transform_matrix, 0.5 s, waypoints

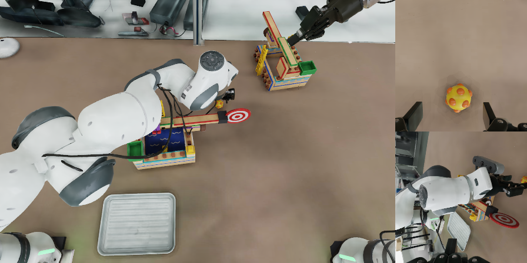R 545 -259 420, -28 76 -58, 31 -50 -81, 0. L 588 -79 52, 26 -13 -96, 1 -99 13, 75. Camera 11 -1 904, 45 0 -89, 2 -100 1
right matrix: 0.906 0.314 -0.284 0.545 0.412 -0.502 0.760 -0.259 0.096 -0.806 -0.584 0.420; gripper: 0.000
left matrix: 0.967 0.009 0.255 0.588 0.043 -0.991 -0.127 -0.079 0.252 0.134 -0.958 0.052; gripper: 0.075

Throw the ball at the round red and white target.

right matrix: 0.907 0.310 -0.286 0.546 0.411 -0.502 0.761 -0.259 0.093 -0.807 -0.583 0.420
left matrix: 0.967 0.010 0.255 0.594 0.042 -0.991 -0.123 -0.087 0.252 0.130 -0.959 0.026
